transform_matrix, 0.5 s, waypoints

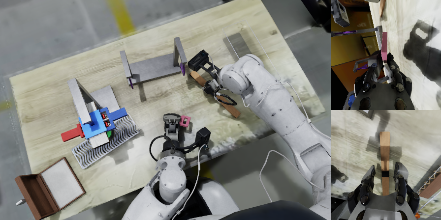R 462 -303 35, 32 11 -94, 34 -94 0, 53. L 397 -118 64, 83 -38 -41, -37 17 -91, 8. Camera 219 -15 908, 24 -11 -96, -40 -91 0
right matrix: 0.883 0.344 0.318 0.462 0.324 -0.939 0.115 -0.303 0.338 0.002 -0.941 0.035; gripper: 0.053
left matrix: -0.417 -0.374 0.828 0.397 -0.909 0.168 -0.382 -0.118 0.004 -0.912 -0.410 0.064; gripper: 0.008

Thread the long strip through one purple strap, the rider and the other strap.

right matrix: 0.884 0.341 0.319 0.468 0.322 -0.940 0.113 -0.302 0.339 0.003 -0.941 0.018; gripper: 0.052
left gripper: 0.000
